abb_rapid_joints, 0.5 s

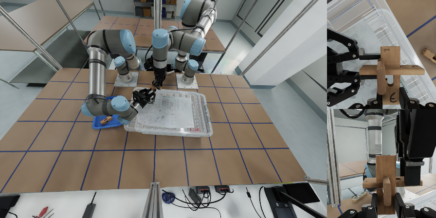R joints 96 -52 72 -22 -50 -178, 397 -26 285, -83 56 -2, 56 83 -1, 29. L joints -118 -93 -91 -85 91 97, 400 20 320, 1 1 -100, -82 57 0, 28. Camera 870 7 819, -49 7 -87, 2 100 6
T_ROB_R: MoveAbsJ [96.0,-52.3,71.9,-21.7,-50.2,-177.8], vmax, fine, tool0;
T_ROB_R: g_MoveTo 28.5;
T_ROB_L: MoveAbsJ [-117.6,-93.4,-91.0,-85.4,91.0,96.6], vmax, fine, tool0;
T_ROB_L: g_MoveTo 28.2;

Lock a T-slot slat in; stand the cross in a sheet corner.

T_ROB_R: MoveAbsJ [96.7,-53.4,73.8,-22.5,-49.0,-179.0], vmax, fine, tool0;
T_ROB_R: g_MoveTo 0.0;
T_ROB_L: g_MoveTo 0.1;
